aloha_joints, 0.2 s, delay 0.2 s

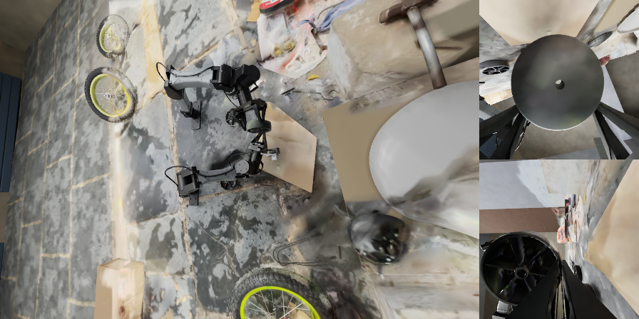R joints 16 136 79 60 -56 93, 504 36 127, 32 95 3, -1 3 -100, 8. L joints -5 123 109 -40 63 -105, 489 53 211, 18 -91 -37, 92 3 38, 97. Camera 734 -173 842, -44 11 -89, 90 1 -44
[-0.091, 2.155, 1.908, -0.705, 1.098, -1.825, 0.99, 0.272, 2.374, 1.381, 1.046, -0.975, 1.627, 0.08]

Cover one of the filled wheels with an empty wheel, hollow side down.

[-0.089, 2.158, 1.908, -0.705, 1.111, -1.816, 0.58, 0.273, 2.372, 1.381, 1.041, -0.974, 1.631, 0.37]
